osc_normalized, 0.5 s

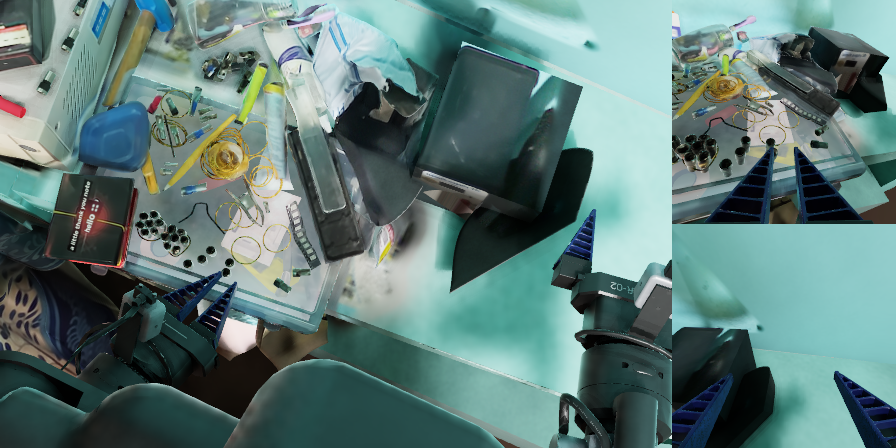R 436 -218 193, 95 15 -26, 15 -99 -1, 103. L 205 188 98, 92 -22 -31, -17 -97 20, 22. Camera 129 7 1084, 19 9 -98, 41 -91 0

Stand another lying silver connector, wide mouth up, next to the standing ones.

[0.000, 0.000, 0.000, 0.000, 0.000, 0.000, -1.00, 0.048, -0.069, 0.018, -0.414, 0.389, -0.003, 0.54]
